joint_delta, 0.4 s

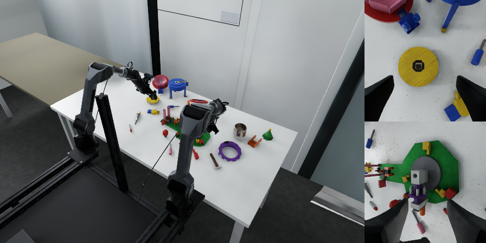R joints 8 108 -72 36 52 -8, 386 -148 119, 16 46 -88, -5 -88 -47, 59. L joints 6 118 -80 -20 25 28, 500 320 72, 49 -7 -87, -8 -100 3, 99. Camera -458 -636 948, 63 45 -63, 59 -81 1

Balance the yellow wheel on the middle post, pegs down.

L505529475507494505501
